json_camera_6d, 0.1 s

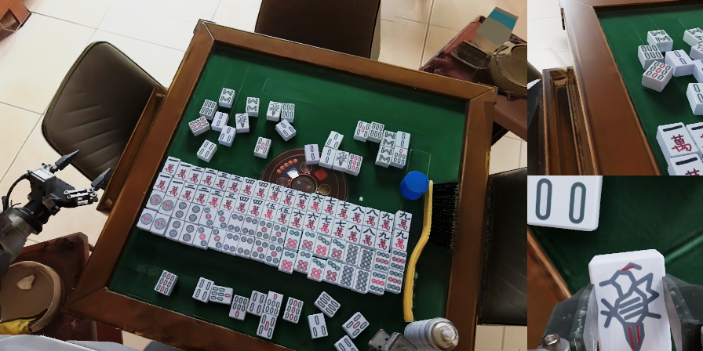R 255 410 890, -13 29 95, 65 -69 30, 34. L -379 -33 893, 48 -66 57, 87 46 -20, 88. Camera 992, 0 -39 -92
{"right": {"position": [0.255, 0.410, 0.890], "rotation": [-0.746, -0.658, 0.102, 0.653, -0.694, 0.303], "gripper": 0.034}, "left": {"position": [-0.379, -0.033, 0.893], "rotation": [0.125, -0.591, -0.797, 0.866, 0.457, -0.204], "gripper": 0.088}}

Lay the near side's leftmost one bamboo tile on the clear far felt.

{"right": {"position": [0.255, 0.401, 0.874], "rotation": [-0.750, -0.654, 0.097, 0.649, -0.700, 0.298], "gripper": 0.022}, "left": {"position": [-0.379, -0.033, 0.893], "rotation": [0.125, -0.591, -0.797, 0.866, 0.457, -0.204], "gripper": 0.088}}
